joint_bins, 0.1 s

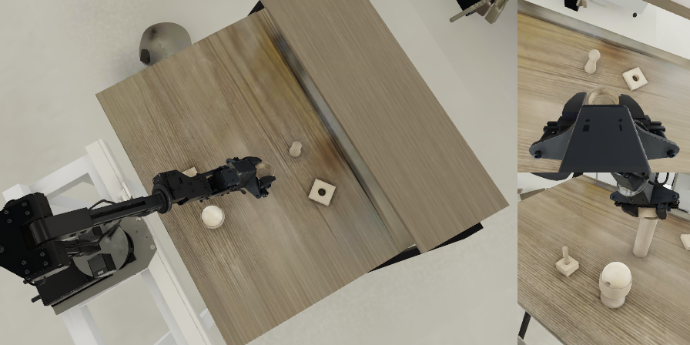R joints -4 -3 43 2 5 -22, 339 -24 98, 68 -7 -73, 18 -95 25, 40. Camera 265 -151 930, 9 16 -98, 88 -48 0

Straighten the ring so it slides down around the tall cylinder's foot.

128 129 133 128 117 140 157
